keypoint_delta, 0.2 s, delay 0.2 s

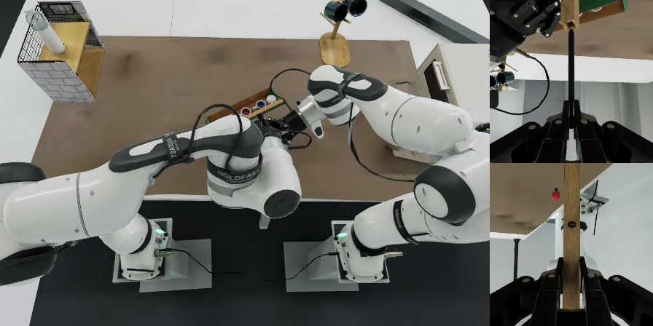R 51 890 450, -80 41 -43, 47 -1 -88, 18. L 42 699 441, -7 51 86, -100 1 -9, 7. Camera 1079, 0 92 40, 100 0 0

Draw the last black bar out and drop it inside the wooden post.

R500501498510504482493504514 L500504500507501502494501500
